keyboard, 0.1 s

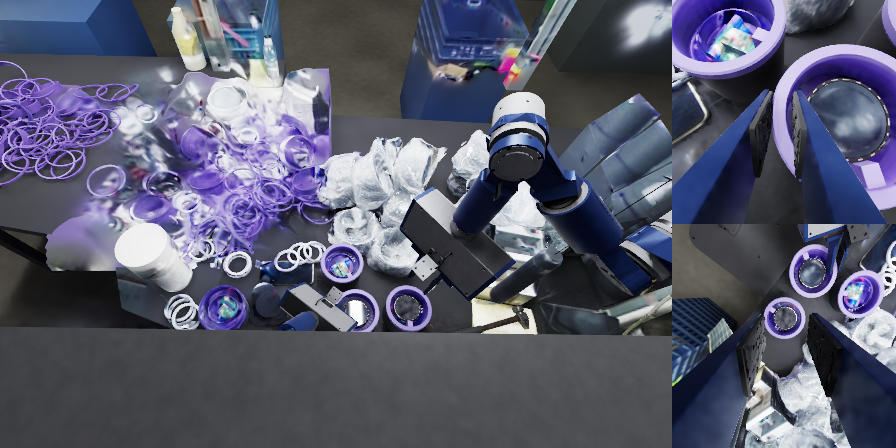R 177 549 213, -6 100 -5, -60 1 80, 32. L 34 792 250, 37 79 49, 80 0 -60, 13. Base. Head 0 60. Camera 876, 3 86 51, 100 -3 0

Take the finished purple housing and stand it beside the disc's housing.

R> x1 L> z19
